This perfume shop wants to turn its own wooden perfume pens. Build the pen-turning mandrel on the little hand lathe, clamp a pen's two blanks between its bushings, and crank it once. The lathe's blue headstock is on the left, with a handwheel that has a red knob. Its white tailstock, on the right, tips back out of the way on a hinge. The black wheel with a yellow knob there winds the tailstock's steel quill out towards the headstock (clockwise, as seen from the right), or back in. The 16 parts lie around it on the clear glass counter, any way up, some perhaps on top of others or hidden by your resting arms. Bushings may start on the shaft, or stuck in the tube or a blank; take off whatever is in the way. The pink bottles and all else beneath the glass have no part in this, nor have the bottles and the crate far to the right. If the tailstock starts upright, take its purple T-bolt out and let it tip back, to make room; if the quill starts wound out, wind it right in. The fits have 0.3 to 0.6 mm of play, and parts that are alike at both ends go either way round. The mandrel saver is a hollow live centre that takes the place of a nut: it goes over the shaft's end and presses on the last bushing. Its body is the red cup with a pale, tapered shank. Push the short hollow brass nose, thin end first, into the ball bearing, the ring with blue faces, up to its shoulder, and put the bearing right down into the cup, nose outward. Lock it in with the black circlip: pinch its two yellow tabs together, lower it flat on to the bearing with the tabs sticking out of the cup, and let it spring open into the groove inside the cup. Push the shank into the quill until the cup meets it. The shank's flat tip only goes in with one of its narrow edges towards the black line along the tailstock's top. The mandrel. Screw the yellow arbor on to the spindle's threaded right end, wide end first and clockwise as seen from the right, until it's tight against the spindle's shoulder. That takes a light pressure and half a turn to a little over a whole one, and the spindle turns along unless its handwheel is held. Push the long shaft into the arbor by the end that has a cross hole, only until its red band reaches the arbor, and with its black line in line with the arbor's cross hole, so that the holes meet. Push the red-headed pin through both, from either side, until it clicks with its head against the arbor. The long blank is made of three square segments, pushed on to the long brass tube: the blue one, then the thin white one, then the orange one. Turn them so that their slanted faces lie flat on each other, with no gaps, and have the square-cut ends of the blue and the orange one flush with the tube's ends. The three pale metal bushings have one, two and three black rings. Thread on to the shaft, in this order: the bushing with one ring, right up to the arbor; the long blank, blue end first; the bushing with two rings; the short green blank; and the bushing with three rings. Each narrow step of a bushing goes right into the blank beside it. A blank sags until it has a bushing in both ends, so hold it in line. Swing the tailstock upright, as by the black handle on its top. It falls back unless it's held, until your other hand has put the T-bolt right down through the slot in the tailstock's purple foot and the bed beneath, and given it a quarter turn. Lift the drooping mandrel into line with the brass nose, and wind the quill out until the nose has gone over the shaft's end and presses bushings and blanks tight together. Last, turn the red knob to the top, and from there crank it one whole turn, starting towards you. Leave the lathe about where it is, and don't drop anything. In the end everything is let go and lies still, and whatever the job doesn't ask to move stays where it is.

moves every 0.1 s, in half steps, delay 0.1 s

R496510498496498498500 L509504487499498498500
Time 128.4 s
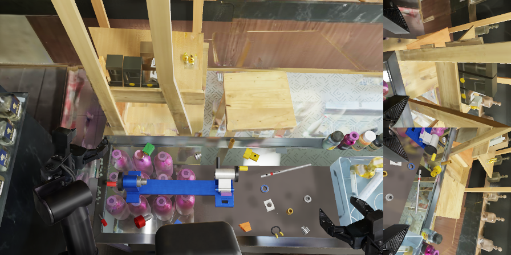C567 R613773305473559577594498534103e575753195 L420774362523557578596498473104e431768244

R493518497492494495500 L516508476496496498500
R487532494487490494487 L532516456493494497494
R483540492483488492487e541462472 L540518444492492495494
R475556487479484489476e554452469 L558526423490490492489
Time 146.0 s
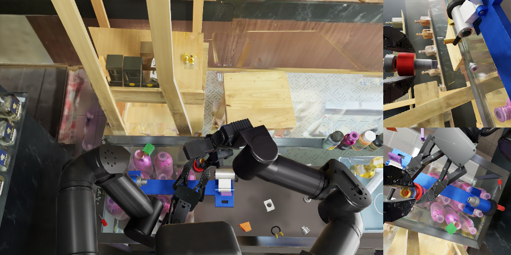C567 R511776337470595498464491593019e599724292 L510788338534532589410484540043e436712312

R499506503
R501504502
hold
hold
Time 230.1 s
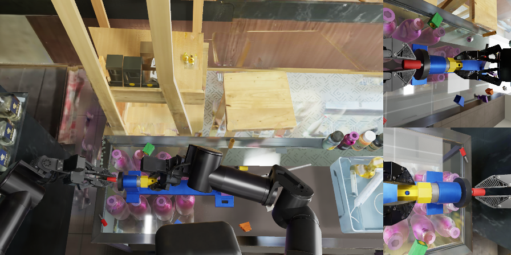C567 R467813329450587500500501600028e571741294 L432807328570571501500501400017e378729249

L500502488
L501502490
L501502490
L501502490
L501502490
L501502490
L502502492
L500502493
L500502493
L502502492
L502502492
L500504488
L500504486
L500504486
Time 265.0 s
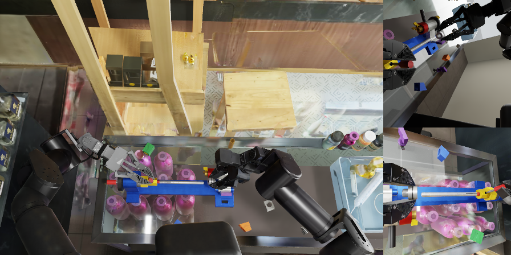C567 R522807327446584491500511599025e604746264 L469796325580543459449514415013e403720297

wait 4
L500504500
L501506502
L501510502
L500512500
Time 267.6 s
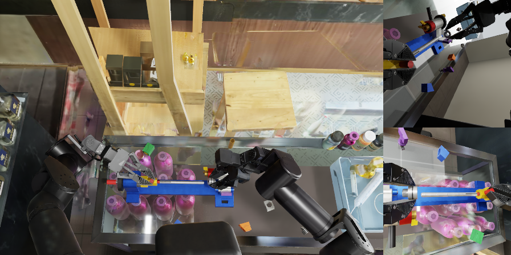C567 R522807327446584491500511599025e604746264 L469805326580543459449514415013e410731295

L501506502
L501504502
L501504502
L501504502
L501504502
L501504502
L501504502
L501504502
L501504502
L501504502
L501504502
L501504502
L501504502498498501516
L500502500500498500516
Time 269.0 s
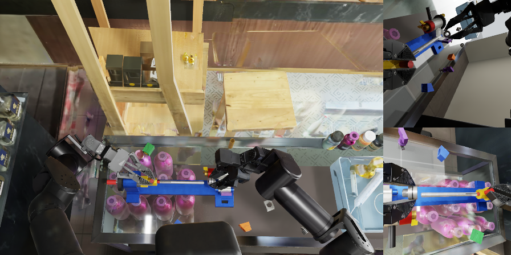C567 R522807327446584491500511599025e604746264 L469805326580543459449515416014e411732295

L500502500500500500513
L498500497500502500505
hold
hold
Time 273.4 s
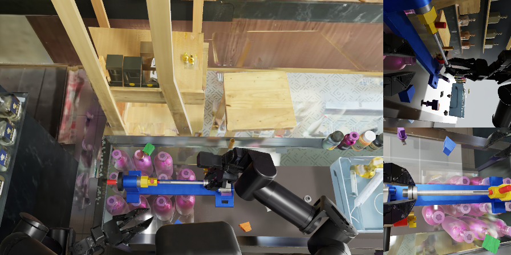C567 R518814328463592491501510600025e597747273 L468816300586518548549500413028e391740267

R496500500
hold
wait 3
R487500501
R472500501
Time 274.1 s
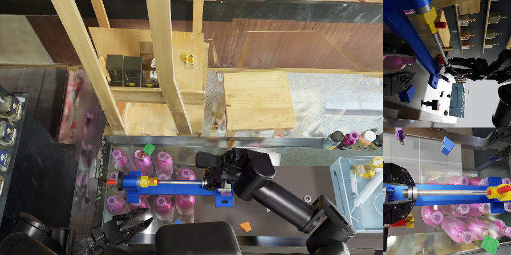C567 R517814328463592491501510600025e596748273 L468816300586518548549500413028e391740267

R453498501
R446500501
R439498501
R439498501
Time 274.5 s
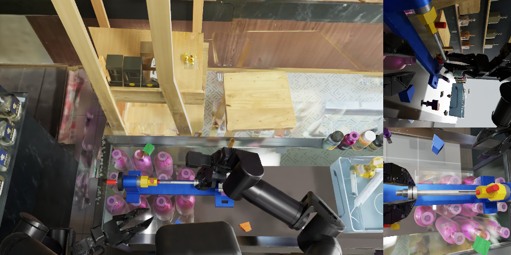C567 R508814328463592491501510600025e589749276 L468816300586518548549500413028e391740267

R437498502
R437498502
R439498501
R439498501
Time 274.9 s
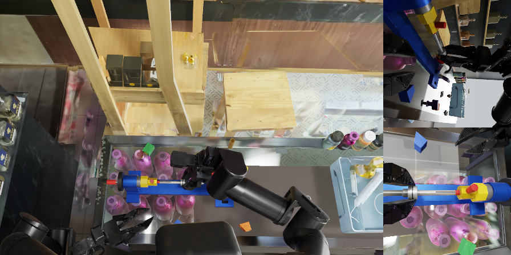C567 R496814328463592491501510599025e580751281 L468816300586518548549500413028e391740267

R439498501
R437498502
R442498501
R443498500
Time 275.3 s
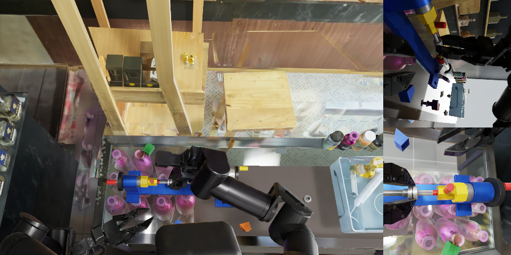C567 R484814328463592491501510600025e570751284 L468816300586518548549500413028e391740267

R460498500
R471498499
R481498500
R484498501
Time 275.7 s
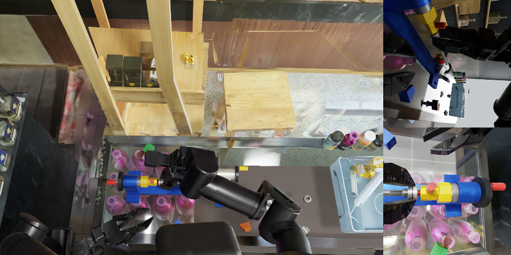C567 R477813328463592491501510600025e563751285 L468816300586518548549500413028e391740267

R491498501
R496498500
R496498500
R496498500
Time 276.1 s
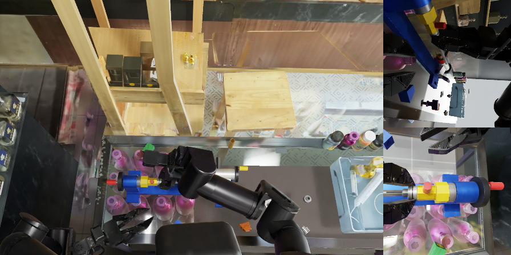C567 R476814328463593491501510600025e562751286 L468816300586518548549500413028e391740267

R496498500
R496498498
R496498498
R496498498
R497498499
R497498499
R497498499
R496498498
R497498499
R497498499500498500514
R497498499500500500512
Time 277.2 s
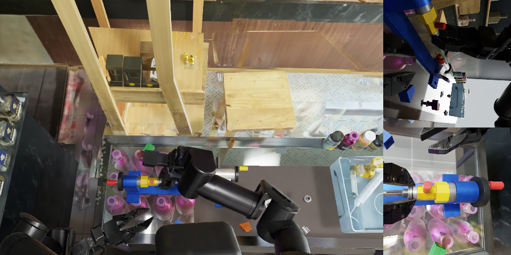C567 R476814328463593491501510600025e562751286 L468816300586518548549500413028e391740267

R497498499500500500510
R504502500
R507504500
R507504500
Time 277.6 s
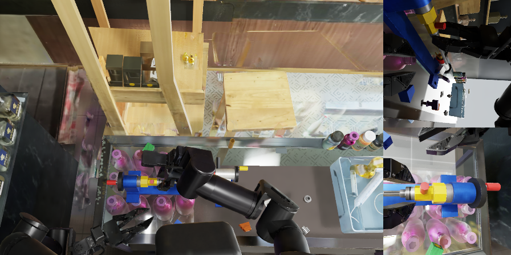C567 R475813328463592491501509600035e562751286 L468816300586518548549500413028e391740267

R507504500
R507504500
R507504500
R506504501
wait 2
R506488501
R511476503
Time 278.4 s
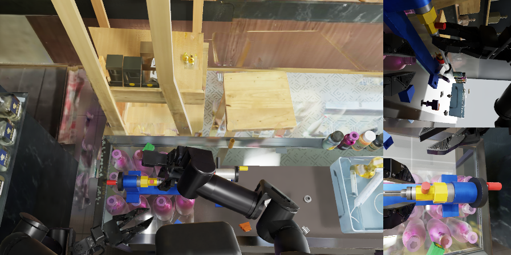C567 R476813328463592491501510599035e562751286 L468816300586518548549500413028e391740267

R516460507
R519454507
R517460501503502501500
R515470493504506502500
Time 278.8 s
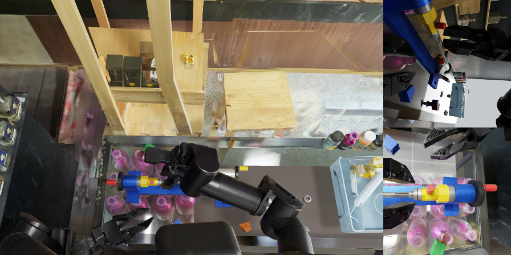C567 R479806328463592491501510599035e565749287 L468816300586518548549500413028e391740267

R517482475506512506505
R519490462508516509505
R520498449508518509506
R521502447508520509500
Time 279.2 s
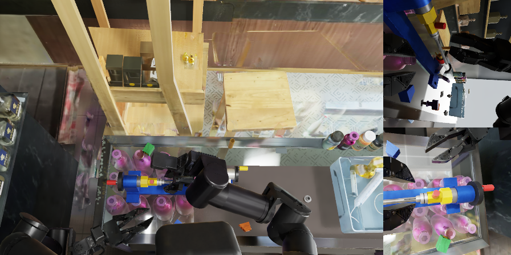C567 R483802324459591500510504599039e570752282 L468816300586518548549500413028e391740267

R517512449506518510505
R517520452504516510500
R518530453504516510500
R516538454504516510500
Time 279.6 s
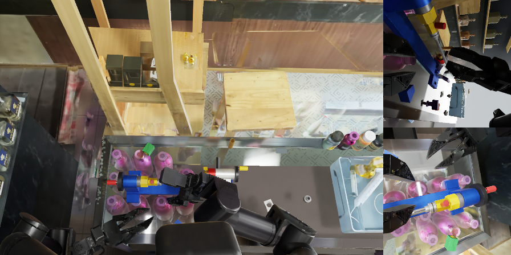C567 R486804316454588511523499597044e575760266 L468816300586518548549500413028e391740267

R520550445503518512500
R524554440504522514500e508526325
R531550429503524517500e508506303
R530544420503526519500
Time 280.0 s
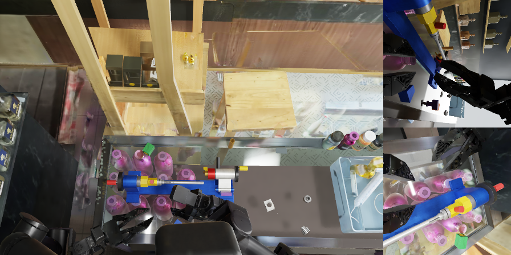C567 R490811310450584522533495594044e578766244 L468816300586518548549500413028e391740267

R535540417503526519500
R538540414503526519500
R537538424502524518500
R536536433501520516500
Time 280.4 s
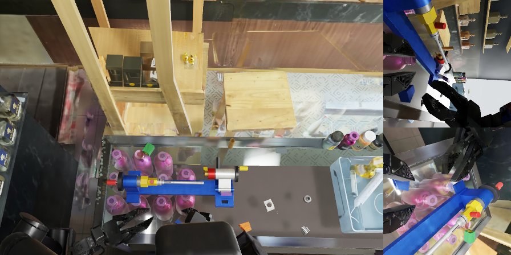C567 R495817295442572538552497586044e581757205 L468816300586518548549500413028e391740267

R528530451499514510500
R523524462499510506500
R510510482500506504500
R508508490
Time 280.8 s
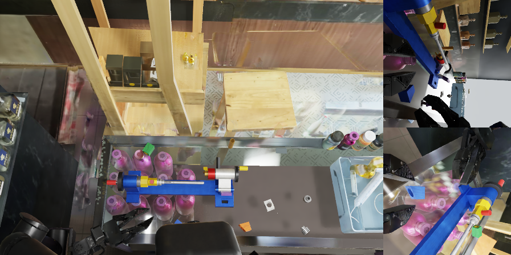C567 R498821287440567544559500581044e583749192 L468816300586518548549500413028e391740267

R504504500
hold
hold
hold
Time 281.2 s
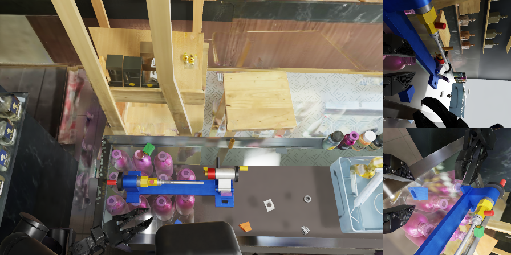C567 R499822286440567544560501580044e583748192 L468816300586518548549500413028e391740267

hold
R494508506
R487516513
R477522519502502499500
R473526524
R474524519
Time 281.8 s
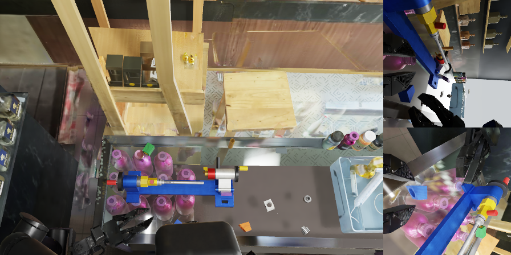C567 R498825288441567545560500580044e581750193 L468816300586518548549500413028e391740267

R481518519
R482514516
R482512513
R489506509e506510517
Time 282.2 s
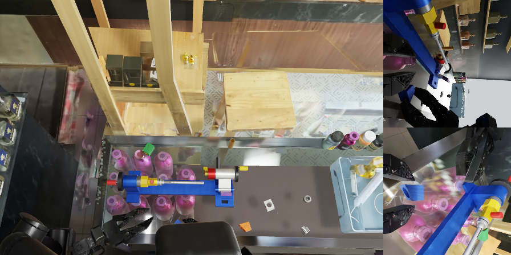C567 R493830291441567545561500580044e577754197 L468816300586518548549500413028e391740267

R494502506e510504512
R498500501502500499460
R497500499500500500460
R497500499500500500465
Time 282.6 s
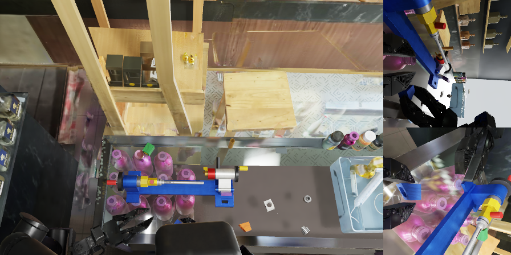C567 R492831292441567546561499579033e577755199 L468816300586518548549500413028e391740267

R497500499500500500471
R497500499500500500471
R497500499500500500471
hold
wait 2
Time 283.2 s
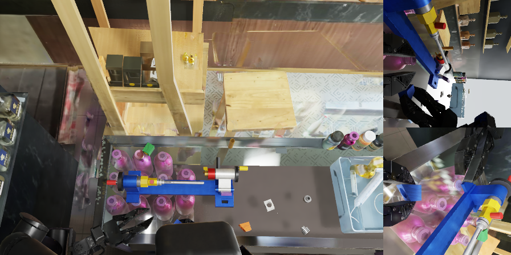C567 R492831292441567546561499579029e577755198 L468816300586518548549500413028e390739267

hold
R500484500 L503488505
R500470500 L506476510501500502500
R498456501501498502490 L508454521500502504500
R501456502502496499490 L506440529500502504500
R509458511508490495490 L507434538502502503500
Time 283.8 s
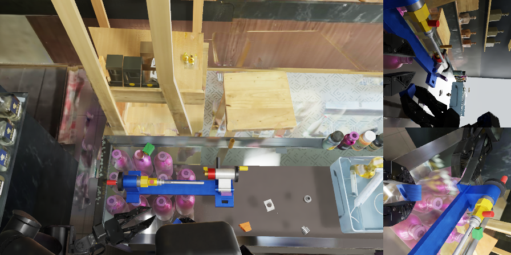C567 R492826292441567546561499579029e578754198 L470813300586520547548500412028e387735268

R511462517514486491490 L510438539500504504500
R519462530518478484490 L514448541500504504500
R522458538523472481490e558508558 L515454547502504503500
R529446553532466475490 L519466549500506504500
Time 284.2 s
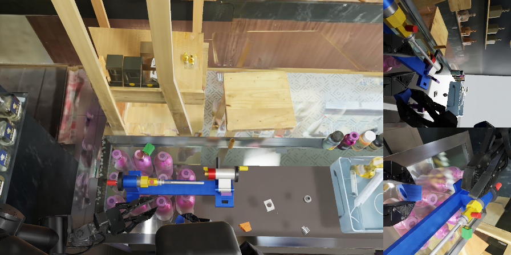C567 R495818296442568545550486586029e585754203 L473801307587523544545500411028e381722270

R533442557534460471490 L520476551500506507500e494470509
R534438561535458473490 L527484561501508509500
R535440563537458472490 L533486571500510507500
R533448557535462473490 L545488587499514510500
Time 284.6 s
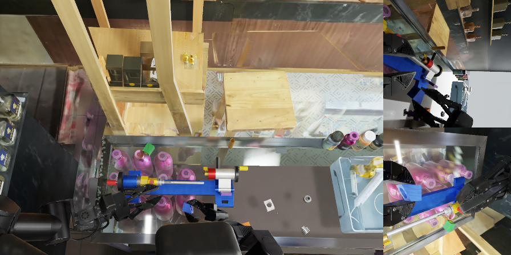C567 R502807306443569544520459589029e599753218 L477799317588529539540501408028e381716274

R529456550530466476490 L553490599500518512500
R528468548527466476490 L559488612500520512500
R529474550529466475490 L563492614500522514500
R533484552531466474490 L558490603500520512500
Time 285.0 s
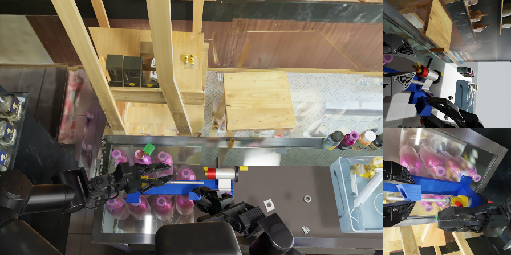C567 R508800316443569544489440580029e609748231 L487799336589537526528500404028e389713286

R535490551531464474490 L552490595501518509500
R540496560533460470490 L541498576500514507500
R544498567536456468490 L536500565502512506500
R546498570536454468490 L530512555500510507500
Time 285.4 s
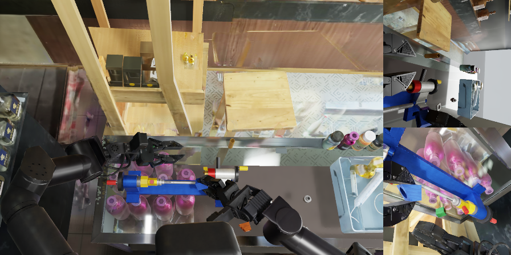C567 R514798326444570544457430557029e615741243 L496798353589543516517501401028e401713298

R548498572536454468490 L529524550499510506500
R548496572538456467490e504478552 L527534542498510504500e558546518
R548496572538456467490e499482550 L523544537499508503500
R545496571536454468490 L518540529499504503500
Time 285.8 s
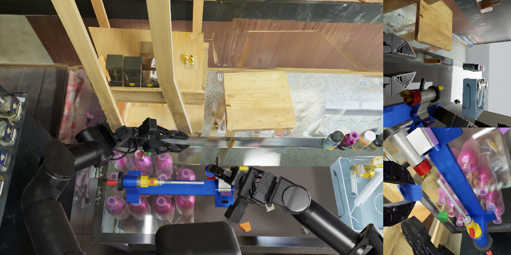C567 R522799338446571544428433518029e618735254 L501802363588546509510501400028e412718303

R544498574536454468490 L516534518499504503500
R542504570535454469490 L511518510
R541508569535454469490 L505508504
R541510569534454467490
